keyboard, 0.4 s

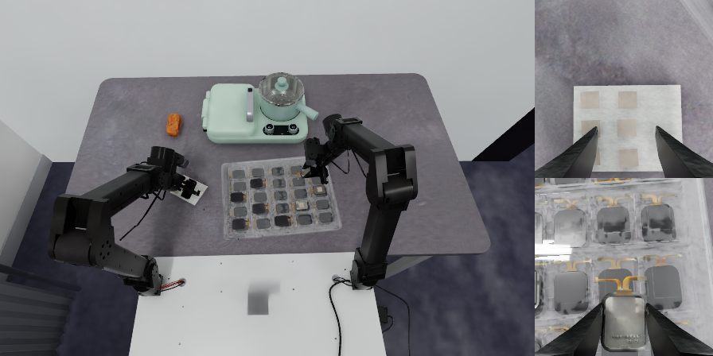R 146 860 494, -48 88 -7, -5 5 100, 33. L -258 873 447, 18 91 37, 89 1 -46, 45. Camera 916, 1 88 48, 100 -2 0

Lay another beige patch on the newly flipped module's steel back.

R> d9 f7 w2 i4 q4 l3 x7
